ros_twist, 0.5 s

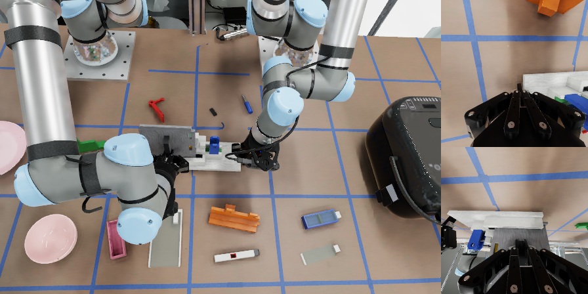R 462 -73 95, -78 6 -62, -4 -100 -4, 15. L 446 156 18, -1 -17 -98, -5 -98 17, 0. Camera 826 17 823, -47 7 -88, 2 100 7

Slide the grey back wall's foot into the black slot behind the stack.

right_twist: {linear: {x: 0.000, y: 0.015, z: -0.001}, angular: {x: 0.00, y: 0.00, z: 0.00}}
right_gripper: {position: 0.000}
left_twist: {linear: {x: 0.000, y: 0.001, z: 0.000}, angular: {x: 0.00, y: 0.00, z: 0.00}}
left_gripper: {position: 0.000}
